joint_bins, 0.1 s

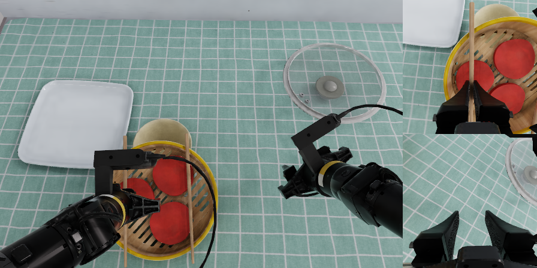R joints 23 94 -45 -19 11 7, 355 -161 79, 58 15 -80, 50 -84 21, 46. L joints -41 80 -44 28 43 -62, 265 175 102, 45 4 -89, 8 -100 0, 6. Camera 86 29 683, 48 1 -88, 2 -100 0

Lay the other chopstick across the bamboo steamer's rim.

128 128 128 128 128 128 117 128 128 128 129 127 127 0
